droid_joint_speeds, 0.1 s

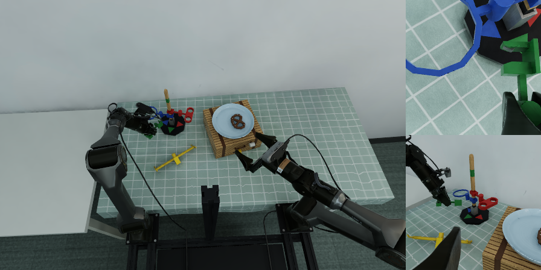R joints 42 42 -18 -1 -10 1, 204 -115 264, 75 64 -13, 64 -76 -8, 100. L joints 8 110 -72 -32 49 62, 406 262 80, 26 -38 -89, -62 -77 15, 17. Camera -155 49 981, 50 -1 -87, -7 -100 -2

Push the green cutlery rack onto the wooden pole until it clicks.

[0.00, 0.00, 0.00, 0.00, 0.00, 0.00, 0.00, -0.51, -0.40, -0.17, 0.58, 0.06, -1.28, 1.00]
